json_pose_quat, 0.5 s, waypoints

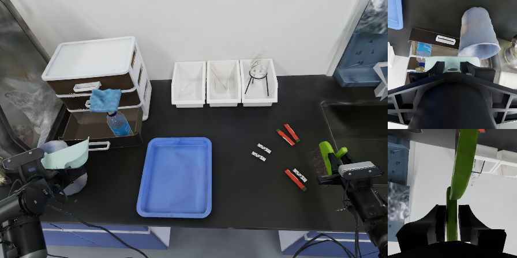R 362 -355 200, 98 11 -18, -13 98 -16, 16. L 236 422 303, 64 32 -70, -44 90 0, 26. Camera -8 -4 852, 58 11 -81, 7 -99 -9
{"right": {"position": [0.362, -0.355, 0.200], "rotation": [0.639, -0.102, 0.762, -0.017], "gripper": 0.016}, "left": {"position": [0.236, 0.422, 0.303], "rotation": [0.376, -0.210, 0.898, 0.088], "gripper": 0.026}}

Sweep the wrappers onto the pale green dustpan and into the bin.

{"right": {"position": [0.361, -0.355, 0.203], "rotation": [0.640, -0.103, 0.761, -0.017], "gripper": 0.010}, "left": {"position": [0.261, 0.353, 0.278], "rotation": [0.420, -0.108, 0.900, 0.044], "gripper": 0.000}}
